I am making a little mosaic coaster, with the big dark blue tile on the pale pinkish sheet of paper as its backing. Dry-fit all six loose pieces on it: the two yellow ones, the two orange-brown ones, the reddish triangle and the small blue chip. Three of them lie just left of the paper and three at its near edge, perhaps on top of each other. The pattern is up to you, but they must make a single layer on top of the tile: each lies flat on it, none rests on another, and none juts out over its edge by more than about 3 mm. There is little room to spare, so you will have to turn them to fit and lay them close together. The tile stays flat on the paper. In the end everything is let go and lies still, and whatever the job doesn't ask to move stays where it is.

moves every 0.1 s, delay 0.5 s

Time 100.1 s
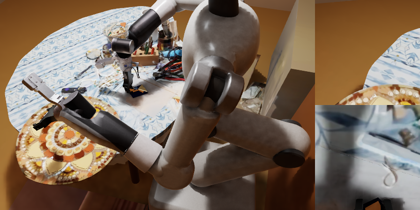C550 R467726465500600499523501597023e525637517 L392686392427560532540501592069e505673337

R529497496499481502500e515489512
R528496497499481502500
R528497496498482502500
R530498496498482502500
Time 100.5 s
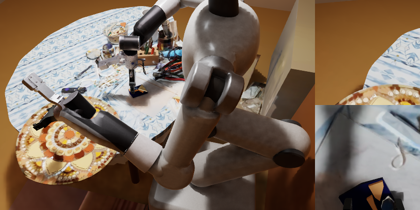C550 R474722464495600497497502600053e529634521 L392686392427560532540501592069e505673337

R530499496498481502500
R530499495497481502500
R531499495497482501500
R531500496498482501500e513487508
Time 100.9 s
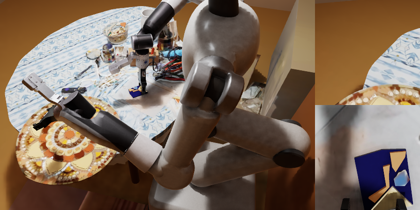C550 R485721461493600494470504595054e536631525 L392686392427560532540501592069e505673337

R530500496498481501500e510485507
R528498496497481501500
R528498496497482501500
R528499496497482501500
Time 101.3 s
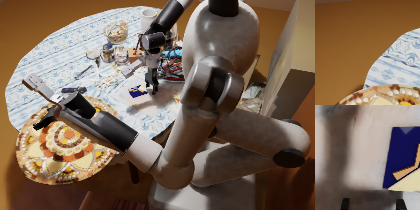C550 R496721459492599488445505583054e543629528 L392686392427560532540501592069e505673337

R528499495497482501500
R525499496498483500500
R517499497498489500500e500489502
R512499498498492501500
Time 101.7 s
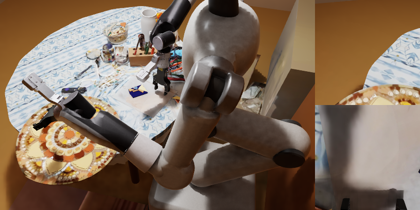C550 R510721457495598482422507562054e548624531 L392686392427560532540501592069e505673337

R511499499499491501500
R511499498499492500500
R509499497499494500500
R507499498498495500500
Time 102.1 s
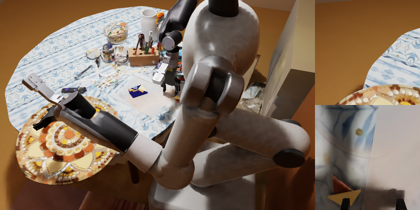C550 R518722455499598478411509545054e550621532 L392686392427560532540501592069e505673337

R505499498499496500500
R504499499499495501500
R506499498498492501500
R507499498498491500500
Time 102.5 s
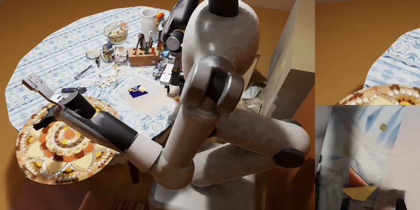C550 R522722455501597477407509535054e551618532 L392686392427560532540501592069e505673337

R504499499499494500500
R500499498
R499499498
R499499499
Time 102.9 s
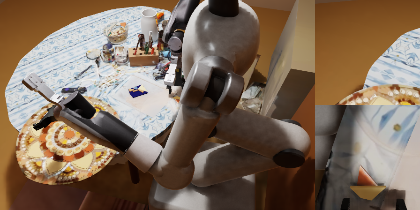C550 R526722454503597475404509525054e551617533 L392686392427560532540501592069e505673337

hold
hold
hold
hold
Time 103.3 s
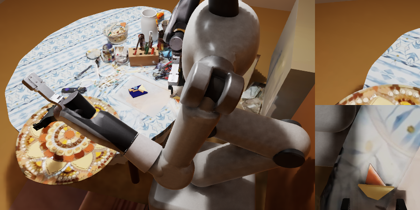C550 R526722454504597475403510522054e550617533 L392686392427560532540501592069e505673337

R499502494501501502500
R498504490502501504500
R501504490
R502505493500500503500
R500507495501501504500
R502507495502501503500
R502505496
R502505497500500501500
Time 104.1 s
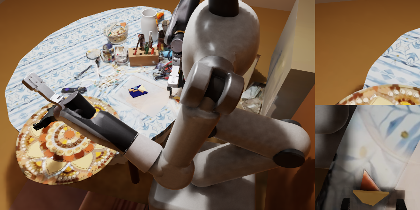C550 R525723452500597476403505523054e548619532 L392686392427560532540501592069e505673337

R501506498500500502500
R501506499
R501505499
R500504499
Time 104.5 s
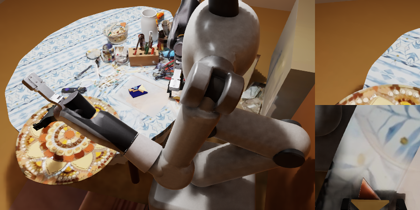C550 R525725451495598479403500524054e547622531 L392686392427560532540501592069e505673337

R500502499
hold
hold
hold
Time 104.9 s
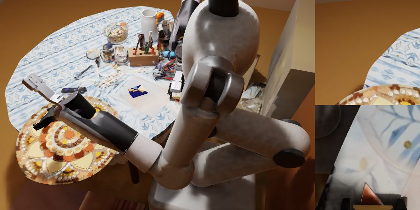C550 R525727450493597479403498524054e546624531 L392686392427560532540501592069e505673337

R500501500500500501481
R500501501500500501481
R501501500500500500487
R501500500500500500491
R501500501500500500491
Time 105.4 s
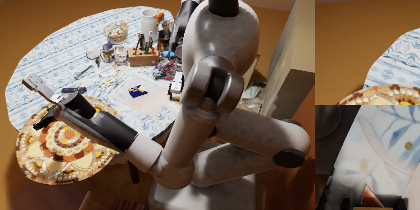C550 R525728450493597478403498524051e546624531 L392686392427560532540501592069e505673337

R501500501500500500491
R501497501
R501493500
R492488500502495499490
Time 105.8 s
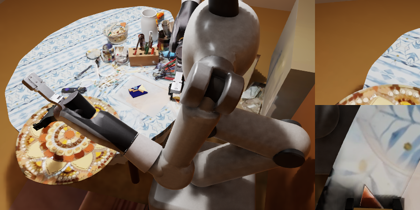C550 R524728450492597478403497524045e546624531 L392686392427560532540501592069e505673337

R485485502503490499490
R470484503504487501490
R462486507504487502490
R462488507504489502490
R463492507504489502490
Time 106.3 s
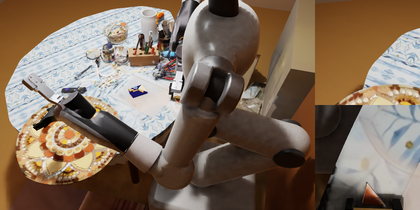C550 R525726450495598480402500522045e544622530 L392686392427560532540501592069e505673337

R460495507504488502490
R462496507504489502490
R462497507505489502490
R461498507505488501490e479493486
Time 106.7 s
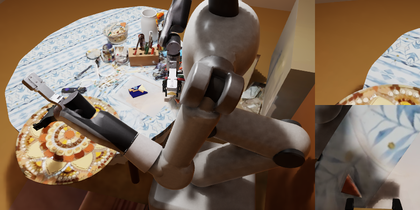C550 R513720452500599484400501503045e533615527 L392686392427560532540501592069e505673337

R463498506504489502490e483496488
R468499504503491502490
R472500504503492501490
R475500504503493501490
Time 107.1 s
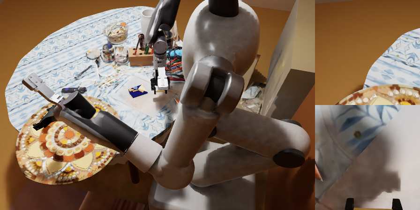C550 R502720455502599489401501489045e525610523 L392686392427560532540501592069e505673337

R479499504502494502490
R483499503502495502490e495501496
R488499502501497501490e498504498
R491500499501496500490
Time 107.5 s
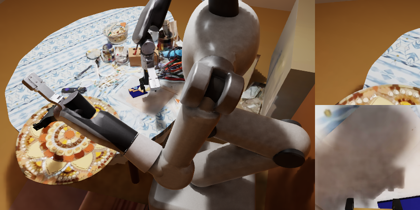C550 R489720457502600495403501475045e518608518 L392686392427560532540501592069e505673337

R491500501501495501490
R490500501501495501490
R491500502502496501490
R490500501502495501490
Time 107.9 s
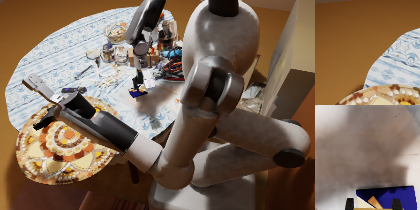C550 R483719459501600497405500470045e515607516 L392686392427560532540501592069e505673337

R492499500501496501490
R494499501e500503500
R497499500e502504502
hold
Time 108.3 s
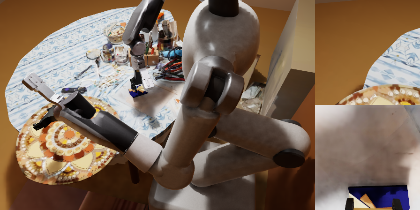C550 R480720459501600499407501463045e513607515 L392686392427560532540501592069e505673337

hold
hold
hold
R500501496
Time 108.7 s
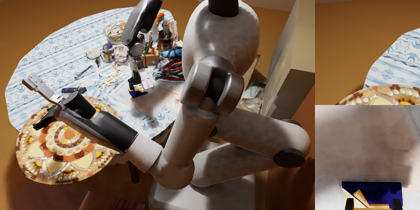C550 R479720459501600500408501461045e512607514 L392686392427560532540501592069e505673337

R501503492
R503508490
R503511492
R503509495
R502507497
R501507498
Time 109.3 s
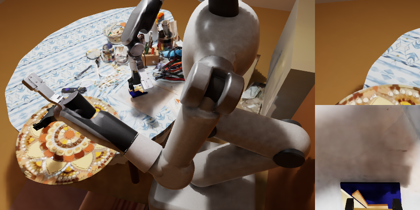C550 R479720458500600500408500461045e512608514 L392686392427560532540501592069e505673337

R501508498
R501508499
R501507499
R502506499
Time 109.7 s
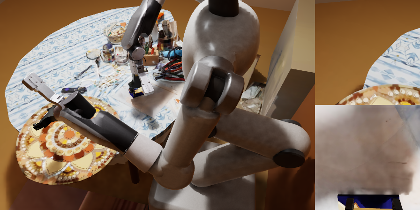C550 R479724456500600500408500461045e511611512 L392686392427560532540501592069e505673337

R502504499
R501503499
hold
hold
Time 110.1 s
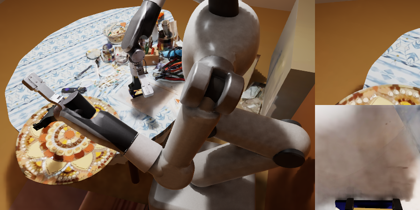C550 R479726456500600500408500461045e510612511 L392686392427560532540501592069e505673337

hold
hold
hold
hold
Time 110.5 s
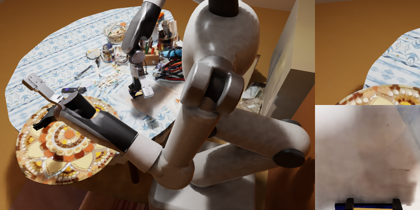C550 R479727456500600500408500461045e510612511 L392686392427560532540501592069e505673337

hold
R501500499500500500514
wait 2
R501500500500500500493
R501500500500500500491
R501500500500500500494
hold
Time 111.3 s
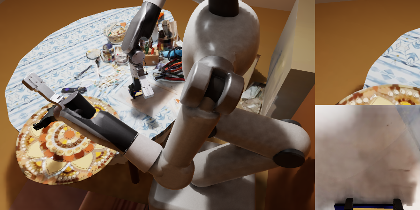C550 R479727456500600500408500461055e510613511 L392686392427560532540501592069e505673337

hold
hold
hold
R500497500
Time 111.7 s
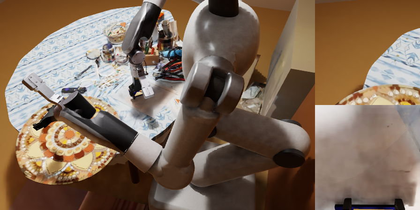C550 R479727456500600500408500461049e510612511 L392686392427560532540501592069e505673337

R500493500
R504489500501506500500
R509487500501511500500
R522489498501514500488
R531491498501516500488
R526496497500511499491
R527497497500511498500
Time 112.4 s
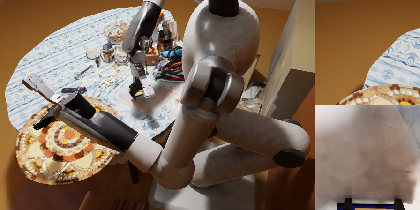C550 R481725456500600501406501466049e511612513 L392686392427560532540501592069e505673337

R532497497501514499500
R527499497500510499500
R528500497499511498500
R532499498500515499500
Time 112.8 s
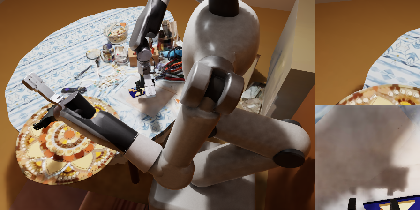C550 R491722456501600503401501485037e516615516 L392686392427560532540501592069e505673337

R528500497500511498500
R528500497500510498500
R528500499501513500500
R525499500502511500500
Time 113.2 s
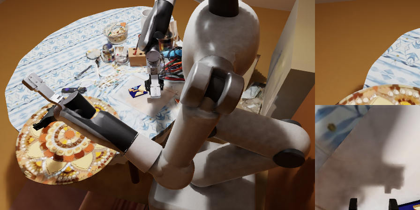C550 R502721455502600504400502503037e520619519 L392686392427560532540501592069e505673337

R522500500501509499500e500499500
R519500499501508499500
R518500499501507499500
R516501498500506499500
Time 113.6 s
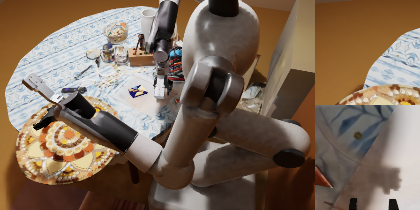C550 R513721454504600504402503520037e522620521 L392686392427560532540501592069e505673337

R513501498499505499500e497495499
R509500498499504499500e491488496
R504499501501504500500
R505500500501505500500
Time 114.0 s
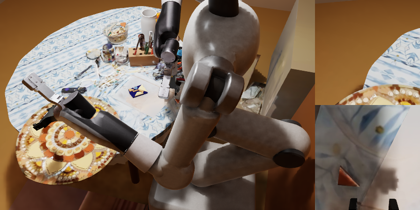C550 R520721454505600505405503530037e522620521 L392686392427560532540501592069e505673337

R508501499500505500500e493493496
R508500499500506500500e492490496
R504499501501504500500
hold
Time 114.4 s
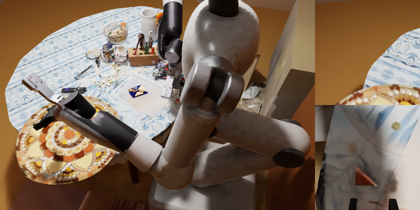C550 R524722454506600504407504536037e522620521 L392686392427560532540501592069e505673337

hold
hold
hold
hold
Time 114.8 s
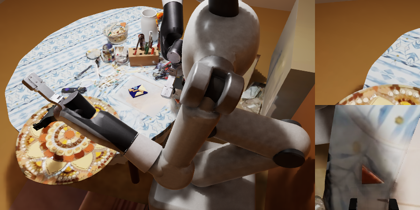C550 R527722454507600504410504543037e521618520 L392686392427560532540501592069e505673337

hold
R497504495499500503500
R495507491498500505500
R499506493498500503500
R500507497499500503500
R499509499499500504500
R501509499499500503500
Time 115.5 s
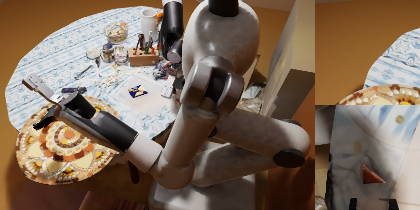C550 R526723452504600503410502544037e520619520 L392686392427560532540501592069e505673337

R500506500
R499506501
R499508501
R500507501
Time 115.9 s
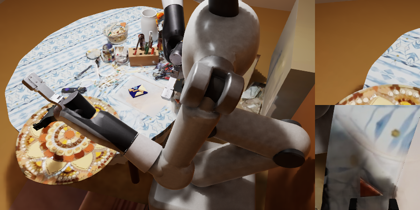C550 R525725450499600501410498543037e520621519 L392686392427560532540501592069e505673337

R500505501
R499505500e505506502
R500503500e505506502
hold
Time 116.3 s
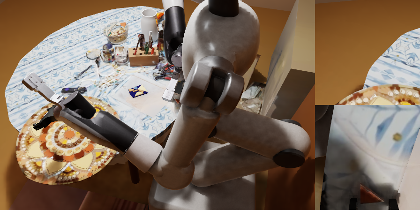C550 R525727450498600501410498543037e520623519 L392686392427560532540501592069e505673337

hold
hold
hold
R499501501500500501481
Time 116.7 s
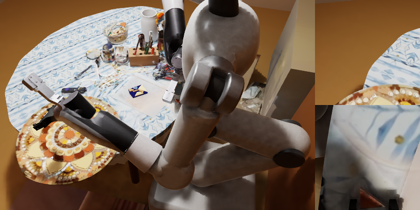C550 R525729450498600501410498543037e521625519 L392686392427560532540501592069e505673337

R499501501500500501480
R501500500500501500486
R501500500500501500491
R501500500500500500491
R500500500500500500491
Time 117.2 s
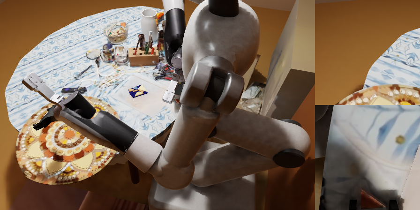C550 R525729450497600501410497543031e521625519 L392686392427560532540501592069e505673337

R500497500
R500493500
R498491500500494500490
R495491500500487500490
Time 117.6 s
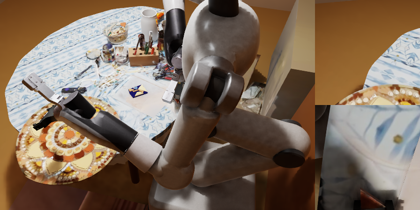C550 R525729451497600501410497544027e522625519 L392686392427560532540501592069e505673337

R490489500500483501490
R485487501500481501490
R481488502500480501490
R478490503500480501490
R477493503501480501490
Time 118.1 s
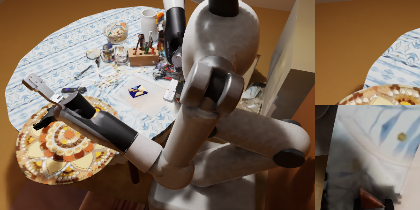C550 R525727451499600501407499536027e520622519 L392686392427560532540501592069e505673337

R474494504501480502490
R475495503501480502490
R475495504501480502490e491476486
R476496503501480502490e495483490
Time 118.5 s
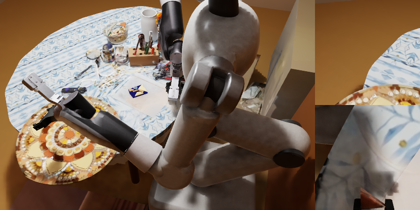C550 R521722451500600499400500509027e515612515 L392686392427560532540501592069e505673337

R477497503501481501490
R477497503501480501490
R476497503501480501490e497489493
R477498503501480501490e501496499
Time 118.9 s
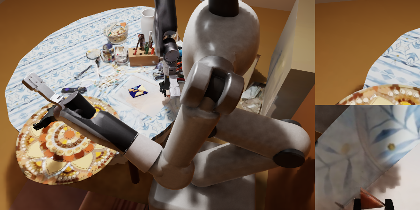C550 R512721451499600499402499479027e508599508 L392686392427560532540501592069e505673337

R478499500499481501490
R478498501500481501490
R477498503501481501490e499498498
R477498503501480501490e501504504
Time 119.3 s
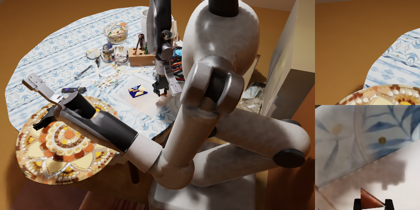C550 R503720453500600500414499449027e506592503 L392686392427560532540501592069e505673337

R479499500500482500490
R479499500500482500490
R477499501500480501490e500506502
R477499503501480501490e502511508
